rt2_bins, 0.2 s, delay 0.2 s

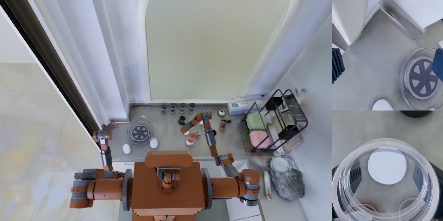R 532 -185 54, 20 15 -97, 59 -81 0, 52. L 467 385 167, 56 -1 -83, 51 -79 35, 88. Camera -171 28 1332, 57 -3 -82, -2 -100 3

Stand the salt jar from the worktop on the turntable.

0 127 128 145 128 127 128 222 128 128 128 128 128 128 0
